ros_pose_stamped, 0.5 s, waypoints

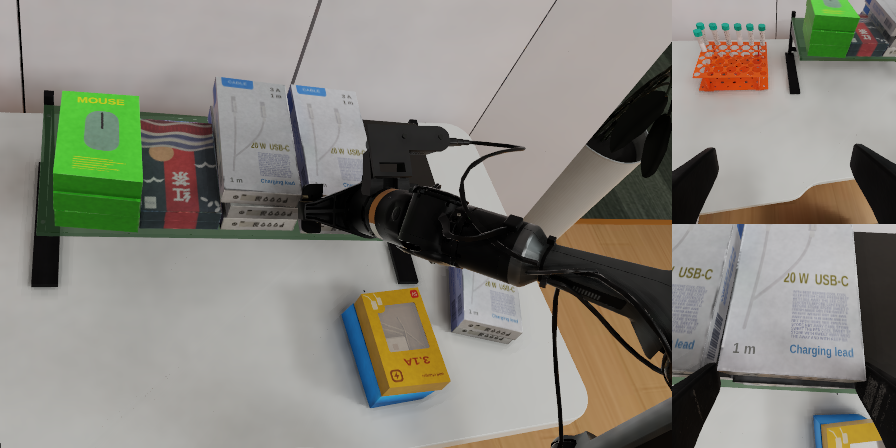R 368 -146 209, 67 -1 -74, -2 -100 0, 99. L 101 293 267, 84 -13 -53, -12 -99 6, 100. Camera -110 200 859, 52 -38 -76, -25 -92 29
right_pose: {position: {x: 0.3679, y: -0.1458, z: 0.2091}, orientation: {x: 0.933, y: -0.007, z: 0.359, w: 0.003}}
right_gripper: {position: 0.0988}
left_pose: {position: {x: 0.1015, y: 0.2934, z: 0.2670}, orientation: {x: 0.874, y: -0.036, z: 0.481, w: 0.055}}
left_gripper: {position: 0.0998}

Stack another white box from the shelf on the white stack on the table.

right_pose: {position: {x: 0.3721, y: -0.1510, z: 0.2087}, orientation: {x: 0.933, y: -0.036, z: 0.359, w: 0.015}}
right_gripper: {position: 0.0998}
left_pose: {position: {x: 0.1015, y: 0.2933, z: 0.2670}, orientation: {x: 0.874, y: -0.036, z: 0.481, w: 0.055}}
